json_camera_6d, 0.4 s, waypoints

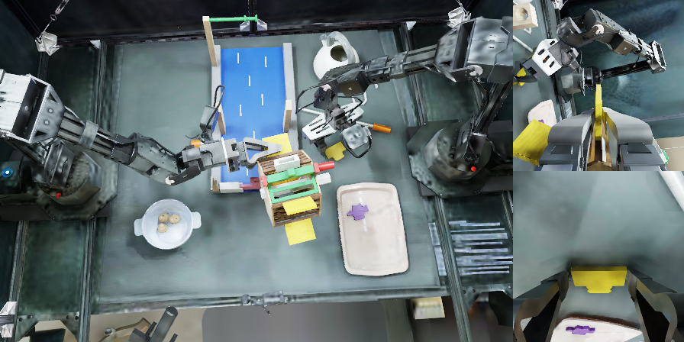R 200 -62 1028, 20 63 75, 88 -45 14, 56. L 41 -44 817, 97 -24 7, 3 -19 -98, 6. Camera 970, -1 -32 -95
{"right": {"position": [0.200, -0.062, 1.028], "rotation": [-0.427, -0.637, 0.642, 0.883, -0.448, 0.143], "gripper": 0.056}, "left": {"position": [0.041, -0.044, 0.817], "rotation": [-0.251, -0.952, 0.176, 0.028, -0.189, -0.982], "gripper": 0.006}}

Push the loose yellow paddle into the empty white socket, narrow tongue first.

{"right": {"position": [0.202, -0.067, 1.013], "rotation": [-0.426, -0.636, 0.643, 0.882, -0.451, 0.137], "gripper": 0.044}, "left": {"position": [0.041, -0.044, 0.817], "rotation": [-0.252, -0.952, 0.176, 0.029, -0.189, -0.982], "gripper": 0.000}}
